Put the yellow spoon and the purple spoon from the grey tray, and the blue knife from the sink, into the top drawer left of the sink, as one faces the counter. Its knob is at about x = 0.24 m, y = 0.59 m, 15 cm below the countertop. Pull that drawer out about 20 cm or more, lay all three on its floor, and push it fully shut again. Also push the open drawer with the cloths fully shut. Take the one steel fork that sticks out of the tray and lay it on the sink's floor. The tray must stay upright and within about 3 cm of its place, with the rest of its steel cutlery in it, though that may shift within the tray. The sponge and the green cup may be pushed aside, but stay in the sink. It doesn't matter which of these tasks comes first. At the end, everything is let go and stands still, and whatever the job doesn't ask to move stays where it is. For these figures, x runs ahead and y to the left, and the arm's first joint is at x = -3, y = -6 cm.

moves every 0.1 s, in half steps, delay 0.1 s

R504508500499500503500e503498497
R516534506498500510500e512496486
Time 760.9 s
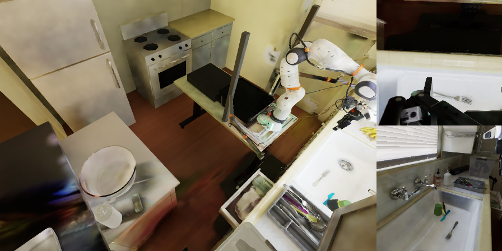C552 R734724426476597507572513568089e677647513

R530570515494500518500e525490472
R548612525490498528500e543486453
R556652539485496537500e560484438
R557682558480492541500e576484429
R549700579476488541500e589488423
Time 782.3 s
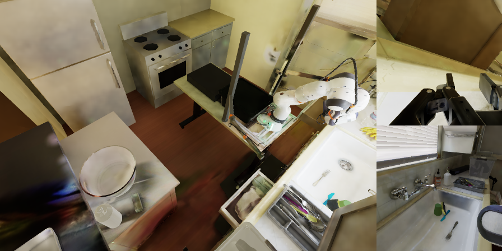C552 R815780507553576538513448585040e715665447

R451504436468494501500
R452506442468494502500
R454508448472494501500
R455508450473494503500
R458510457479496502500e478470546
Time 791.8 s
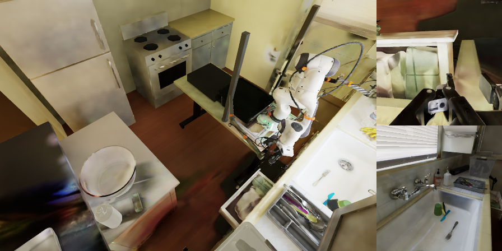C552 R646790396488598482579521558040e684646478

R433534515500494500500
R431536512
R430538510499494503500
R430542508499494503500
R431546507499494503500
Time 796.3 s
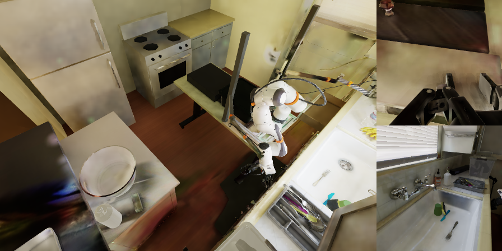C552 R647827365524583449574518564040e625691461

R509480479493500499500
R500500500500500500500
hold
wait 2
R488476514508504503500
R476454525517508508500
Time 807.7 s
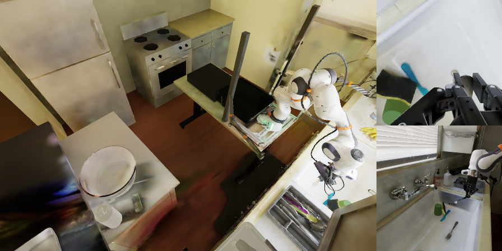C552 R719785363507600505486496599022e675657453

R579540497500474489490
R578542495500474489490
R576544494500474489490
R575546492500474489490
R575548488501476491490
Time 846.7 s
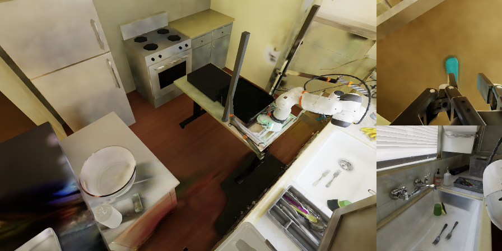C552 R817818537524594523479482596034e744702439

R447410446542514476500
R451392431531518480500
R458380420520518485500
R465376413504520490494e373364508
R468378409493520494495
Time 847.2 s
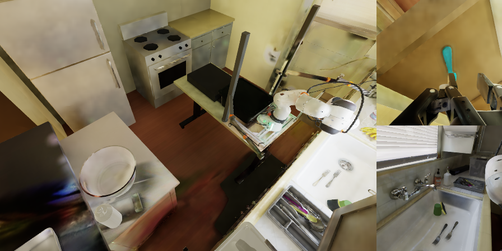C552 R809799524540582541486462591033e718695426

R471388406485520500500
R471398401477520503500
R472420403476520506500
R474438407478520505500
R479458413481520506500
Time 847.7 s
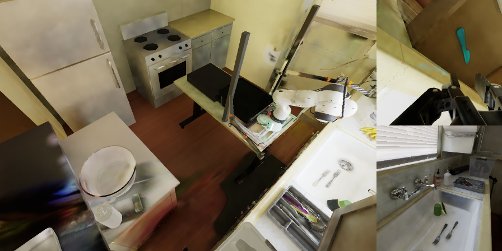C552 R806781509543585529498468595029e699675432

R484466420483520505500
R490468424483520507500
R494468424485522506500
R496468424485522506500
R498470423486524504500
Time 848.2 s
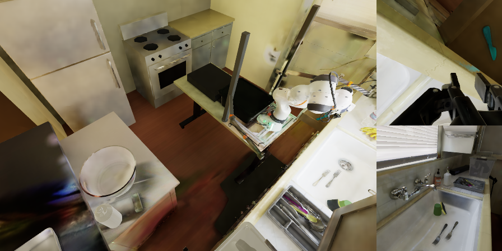C552 R801776495541590514513479597029e686666439

R500474422486524504500
R500476422486526504500
R501480421486528504500
R501482421486530504500
R503486420484532503500
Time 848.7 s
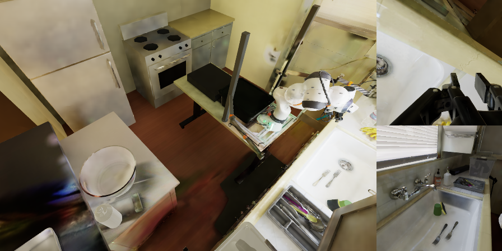C552 R798774480537593498529490595029e678664443

R505486420484532503500
R513484438487524499500
R516484441488522498500
R519484442488520497500
R521484441488520497500
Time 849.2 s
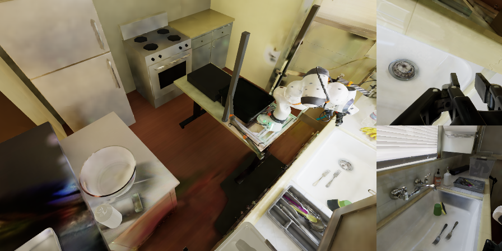C552 R795775472533594488540497591029e677661447

R523482447488518497500
R525480450487516495500
R525478457489514494500
R525478457488512492500
R525480457488512492500
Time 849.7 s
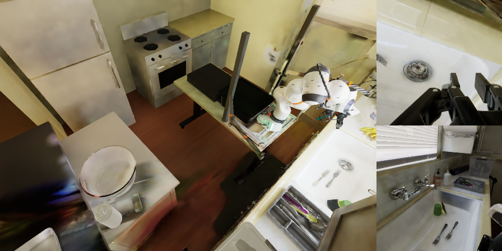C552 R794776467529594482548502588029e678659449

R525480457488512492500
R525478461491510493500
R527476467492508492500
R528476473492506492500
R529476477494504492500
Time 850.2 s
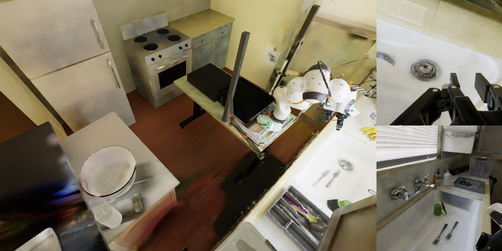C552 R794777463528594478551505586029e679658451

R527476478494504492500
R528474479494504492500
R525478483495504493500
R517484489
R508494494
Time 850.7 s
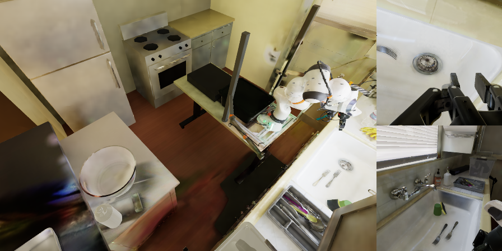C552 R797774461530592476553505585029e679658451

hold
hold
hold
hold
R500502504
R500500504
R500500504
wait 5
R498500496e497502497
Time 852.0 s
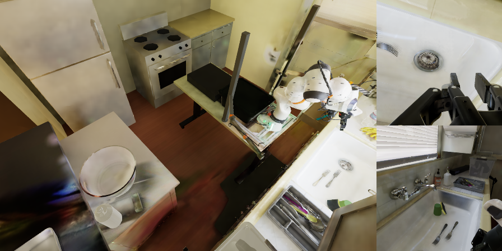C552 R797774460530592475553506585029e680657451

R500500485e494504496
R501498467503502501500e493506494
R504496442505504502500e488508492
R504494416509504505500e485510489
R498492392511504506500e480510489
R493490370511504506500e476512489
R486490354513504505500e471514488
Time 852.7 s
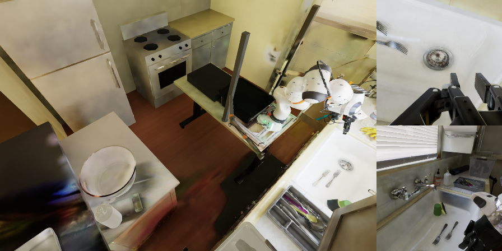C552 R798773446527593475557506582029e678658450

R479490337514504503500e470516486
R469490324515504500500e468518485
R457490310516504497500e464518487
R441490299516504496500e462520488
R424490289514504492500e460520489
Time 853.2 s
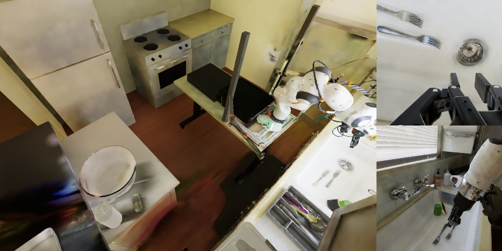C552 R792772417521596479562504579029e674660449

R405492282511506491500e459520489
R385492279508506488500e457520490
R363492278505506487500e456522493
R343492282501506487500e455522495
R322492289496506486500e453522496
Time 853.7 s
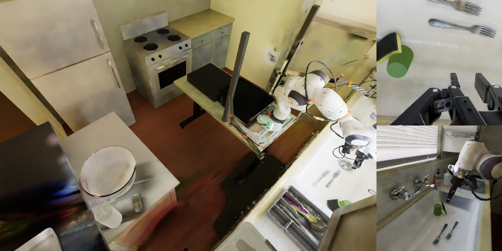C552 R766771371521596483568498574029e667664448

R307492299495506487500e454522498
R291492315490504487500e454522500
R282492329488504488500e455522502
R274490346485504491500e455522502
R271490364484506494500e458522503
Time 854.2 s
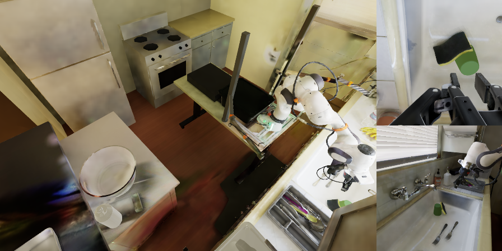C552 R730769340524595478572498570029e660666448

R274488383482504494500e460520504
R281488399483504496500e462520503
R293488416482504499500e465520504
R311490432482502499500e467518503
R334492446482502499500e471518504
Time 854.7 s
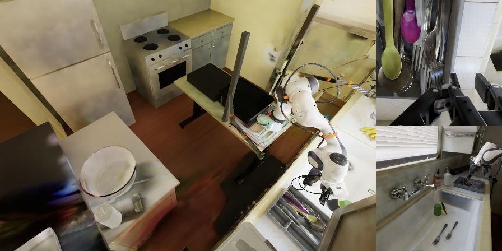C552 R689766321522593470575504566029e654668450

R360494457485502500500e475516502
R388498467487500499500e478514500
R423500476491500499500e482514499
R451504482492498497500e486512497
R470506486492498497500
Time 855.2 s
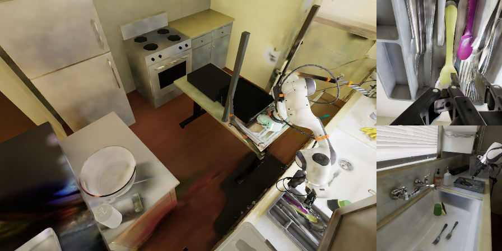C552 R668764316519591464577509564029e652669451

R476508490495498498500
R478508490495498498500
R478510490
R476510490
R481508491
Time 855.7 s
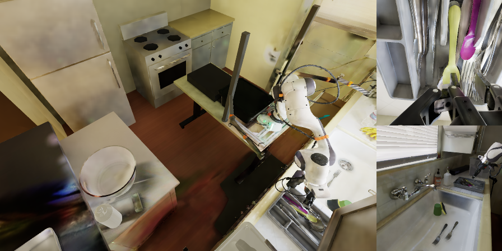C552 R666764316520591463576509564029e651669451

R488506492
R496502495
hold
hold
hold
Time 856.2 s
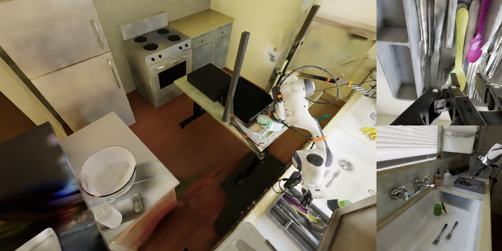C552 R664765315521590462576509564029e649672450

hold
R499518498502500495500
R498538494505498487500
R496554491506498484500
R495562487508496483500
R495554489508496488500
R502546488507498491500
R506534489507498495500
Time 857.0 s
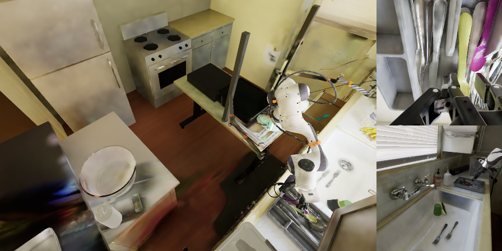C552 R663775313529588463576502565029e646678447

R508526492506498498500
R506522493506498500500
R502520495
R500520496
R501520497
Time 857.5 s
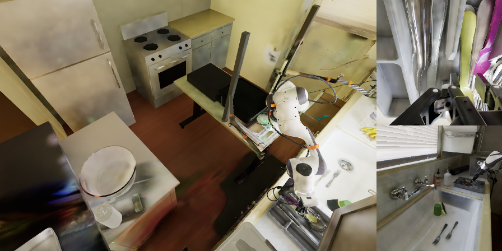C552 R665779311531588464576500565029e645681444

R499518498
R498514501
R496508502
R494504502
R493504503
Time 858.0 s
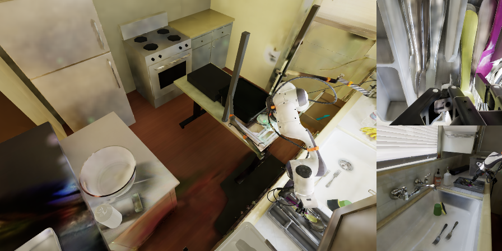C552 R666781310531588465576499565029e645683443

R493504503
R495504504
R497504503
R496502502
hold
hold
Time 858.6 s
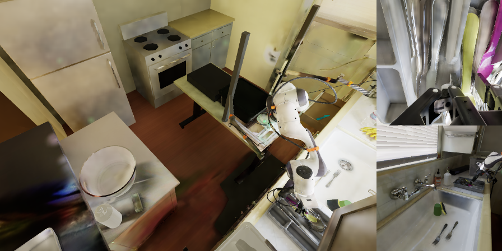C552 R665781311530589466575499566029e645683443

hold
hold
hold
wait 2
R503500501499500498471
R503500501500500500471
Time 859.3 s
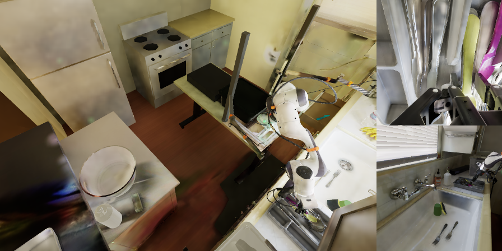C552 R665781311530589466575499566028e645683443

R502500499500500500474
R502498499500500500484
R501500502500500500489
R500500500500500500489
R501500502500500500489
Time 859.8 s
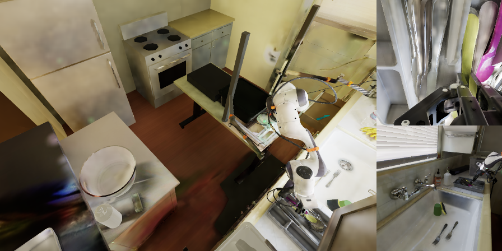C552 R665781311530589466575499566011e645683443

R501500502
R501500502
R501500502
R501500502
R498480505
R495460509
R492428523
R490404537
R491400550
R495410561
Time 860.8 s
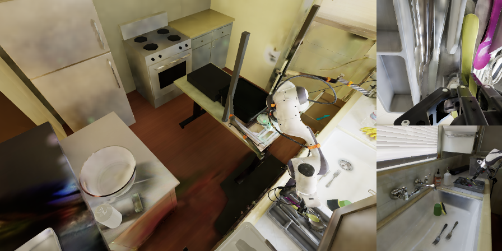C552 R664771311530589465575500566011e645680446

R500444556
R505474548
R507494536
R508500529
R506500524
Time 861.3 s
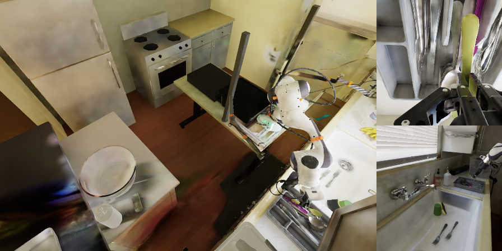C552 R664764315529589466575500566011e646674451

R503496523
R500494520
R499492513
R499494507
hold
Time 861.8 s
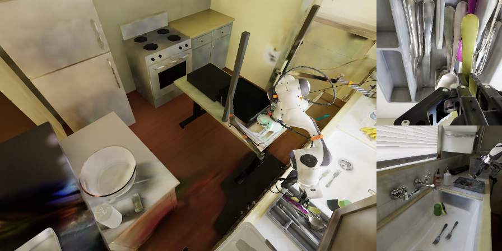C552 R664764318530589467576498565011e646672452

hold
R502502495
R501502493
R500500494
R500500494
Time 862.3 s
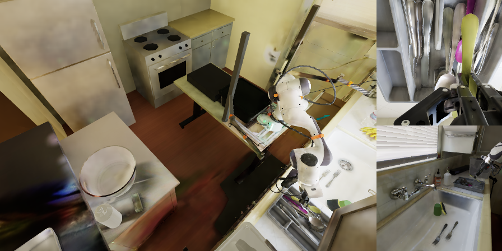C552 R664764318530589467575499566011e647671453

R500500494
R500500494
R500500494
R500502496
R500502496
R500502496
R508502499e497504499
R530502500501498497490e501502497
R564502508504496498490e508498494
R605502518508494499490e517492493
R646504532513492501490e527488491
